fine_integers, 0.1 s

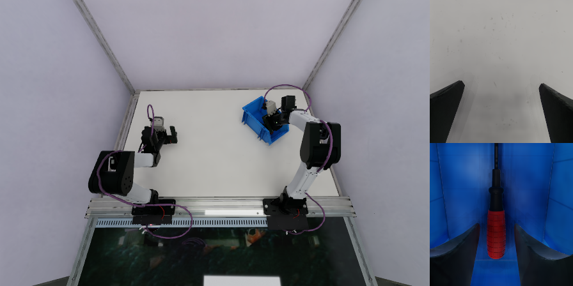R 422 -287 28, 45 34 -83, 59 -81 -1, 39. L 383 278 53, 93 -9 -35, -8 -100 4, 87. Camera -121 5 844, 48 1 -88, 0 -100 -2
42231,-28676,2845,-26949,-8725,-8257,3919,38326,27764,5296,25103,-646,17441,8663

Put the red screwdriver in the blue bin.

42023,-28665,6130,-26951,-8721,-8243,4000,38333,27765,5309,25098,-645,17447,8662
